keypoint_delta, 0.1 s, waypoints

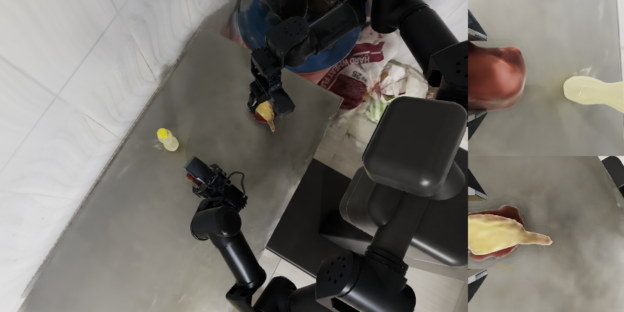R 104 960 379, 8 99 -15, -89 0 -46, 74. L -98 997 135, -42 85 32, 61 1 79, 73. Camera 1055, 0 98 21, 100 0 0

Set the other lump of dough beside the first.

R501491503506499502497500499 L506497512481500478517500523
